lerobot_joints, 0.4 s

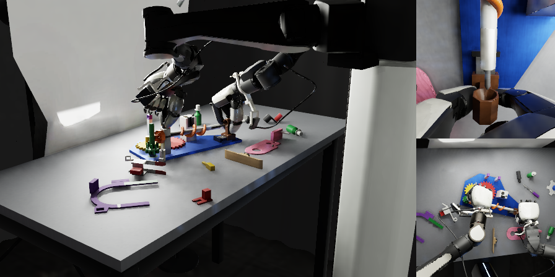R joints -30 -77 52 93 70 -141, 417 -106 42, 2 3 -100, 98 -19 1, 13, tips -13 -91 78, -13 -52 82, -23 -74 14, -41 -74 7, -58 -73 -5. L joints 21 -70 57 73 42 -7, 465 124 99, -6 -8 -100, 98 -20 -5, 9, tips 14 -88 75, 14 -53 75, 18 -72 14, 35 -73 4, 53 -71 -3. Camera -527 1046 492, 64 -71 -31, -74 -67 0
{"right_j1.pos": -29.6, "right_j2.pos": -77.3, "right_j3.pos": 51.5, "right_j4.pos": 93.4, "right_j5.pos": 69.5, "right_j6.pos": -141.1, "right_grip.pos": 13, "right_thumb_x.pos": -13.5, "right_thumb_y.pos": -90.9, "right_thumb_z.pos": 77.9, "right_index_x.pos": -12.9, "right_index_y.pos": -52.2, "right_index_z.pos": 82.5, "right_middle_x.pos": -23.1, "right_middle_y.pos": -74.3, "right_middle_z.pos": 14.5, "right_ring_x.pos": -40.8, "right_ring_y.pos": -74.2, "right_ring_z.pos": 7.4, "right_little_x.pos": -58.0, "right_little_y.pos": -72.7, "right_little_z.pos": -4.9, "left_j1.pos": 20.6, "left_j2.pos": -69.8, "left_j3.pos": 57.2, "left_j4.pos": 73.0, "left_j5.pos": 41.9, "left_j6.pos": -7.2, "left_grip.pos": 9, "left_thumb_x.pos": 14.5, "left_thumb_y.pos": -88.3, "left_thumb_z.pos": 75.2, "left_index_x.pos": 13.8, "left_index_y.pos": -53.1, "left_index_z.pos": 74.8, "left_middle_x.pos": 18.3, "left_middle_y.pos": -72.4, "left_middle_z.pos": 14.1, "left_ring_x.pos": 35.2, "left_ring_y.pos": -72.8, "left_ring_z.pos": 4.2, "left_little_x.pos": 52.6, "left_little_y.pos": -71.4, "left_little_z.pos": -3.1}

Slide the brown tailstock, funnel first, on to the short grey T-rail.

{"right_j1.pos": -30.1, "right_j2.pos": -76.7, "right_j3.pos": 51.7, "right_j4.pos": 91.1, "right_j5.pos": 66.1, "right_j6.pos": -140.3, "right_grip.pos": 0, "right_thumb_x.pos": -13.5, "right_thumb_y.pos": -91.0, "right_thumb_z.pos": 77.9, "right_index_x.pos": -12.9, "right_index_y.pos": -52.1, "right_index_z.pos": 82.5, "right_middle_x.pos": -23.1, "right_middle_y.pos": -74.3, "right_middle_z.pos": 14.5, "right_ring_x.pos": -40.8, "right_ring_y.pos": -74.2, "right_ring_z.pos": 7.4, "right_little_x.pos": -58.0, "right_little_y.pos": -72.7, "right_little_z.pos": -4.9, "left_j1.pos": 20.6, "left_j2.pos": -69.8, "left_j3.pos": 57.2, "left_j4.pos": 73.0, "left_j5.pos": 41.9, "left_j6.pos": -7.2, "left_grip.pos": 0, "left_thumb_x.pos": 14.5, "left_thumb_y.pos": -88.2, "left_thumb_z.pos": 75.2, "left_index_x.pos": 13.8, "left_index_y.pos": -53.1, "left_index_z.pos": 74.8, "left_middle_x.pos": 18.3, "left_middle_y.pos": -72.4, "left_middle_z.pos": 14.1, "left_ring_x.pos": 35.2, "left_ring_y.pos": -72.8, "left_ring_z.pos": 4.2, "left_little_x.pos": 52.6, "left_little_y.pos": -71.4, "left_little_z.pos": -3.1}
